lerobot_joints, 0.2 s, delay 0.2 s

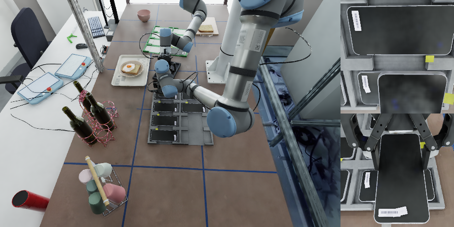R joints 27 -30 60 -50 115 -8, 444 166 87, 0 46 -89, 100 -1 -1, 88. L joints -43 -105 -95 -130 -127 -159, 443 279 87, 0 -35 -94, 100 -1 0, 76. Camera 369 1127 995, 3 -58 -82, -100 -4 -1
{"right_j1.pos": 27.2, "right_j2.pos": -30.4, "right_j3.pos": 60.2, "right_j4.pos": -49.6, "right_j5.pos": 114.8, "right_j6.pos": -8.2, "right_grip.pos": 100, "left_j1.pos": -42.8, "left_j2.pos": -104.9, "left_j3.pos": -94.9, "left_j4.pos": -130.5, "left_j5.pos": -127.4, "left_j6.pos": -158.7, "left_grip.pos": 87}

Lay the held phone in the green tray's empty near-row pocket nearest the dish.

{"right_j1.pos": 25.4, "right_j2.pos": -20.0, "right_j3.pos": 46.7, "right_j4.pos": -46.1, "right_j5.pos": 113.1, "right_j6.pos": -7.6, "right_grip.pos": 100, "left_j1.pos": -42.8, "left_j2.pos": -104.9, "left_j3.pos": -94.9, "left_j4.pos": -130.5, "left_j5.pos": -127.4, "left_j6.pos": -158.7, "left_grip.pos": 41}
